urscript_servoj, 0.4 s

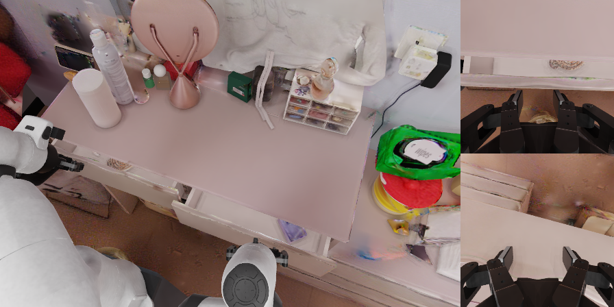R joints -32 -64 131 -145 98 157 138, 197 29 126, 40 -3 -92, -18 98 -11, 64. L joints -35 -72 124 -148 110 143 -48, 263 588 140, 34 -2 -94, -1 -100 2, 40. Camera 10 44 951, 45 14 -88, 30 -95 0
servoj([-0.5516, -1.1216, 2.2858, -2.5226, 1.7148, 2.7405, 2.4074]) # right
rq_move(62) # right
servoj([-0.6057, -1.2494, 2.1596, -2.5914, 1.9130, 2.4976, -0.8437]) # left
rq_move(135) # left

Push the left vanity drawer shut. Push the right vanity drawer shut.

servoj([-0.6316, -1.2216, 2.2516, -2.4708, 1.8014, 2.7035, 2.2681]) # right
rq_move(61) # right
servoj([-0.6571, -1.3018, 2.1340, -2.5626, 1.9301, 2.4474, -0.8962]) # left
rq_move(136) # left
